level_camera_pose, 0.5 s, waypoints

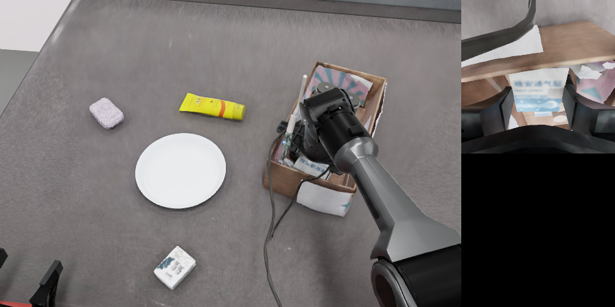R 171 622 441, 15 94 31, -84 -4 54, 64. L -312 579 220, 20 8 98, -98 -6 20, 86. Camera 704, 0 81 59, 100 0 0
R543656360515594531416496554064 L422645305520508598402494520086

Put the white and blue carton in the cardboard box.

R543657360518594530416499554075
